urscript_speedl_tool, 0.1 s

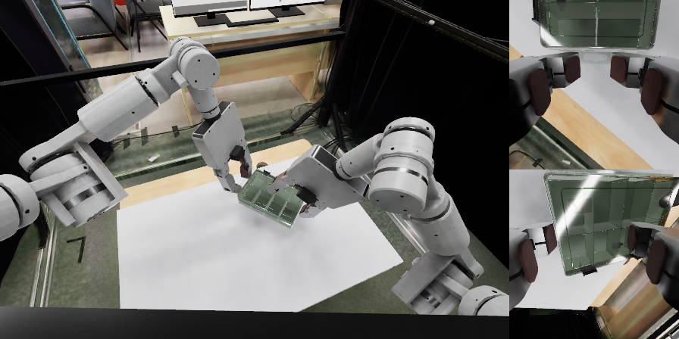R 110 652 416, -29 90 32, -78 -42 47, 101. L -33 672 493, 25 97 -3, -47 10 -88, 40. Base. Head 0 50. Camera 737, 1 77 64, 100 -1 0

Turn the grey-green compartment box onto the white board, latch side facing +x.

speedl(in_tool([-0.061, -0.002, -0.005, -0.08, 0.10, -0.26]), a=5) # right
rq_move(0) # right
speedl(in_tool([0.015, -0.012, 0.004, 0.06, -0.03, -0.30]), a=5) # left
rq_move(157) # left
set_base([0.000, 0.000, 0.00])
set_head([0.00, 0.00])
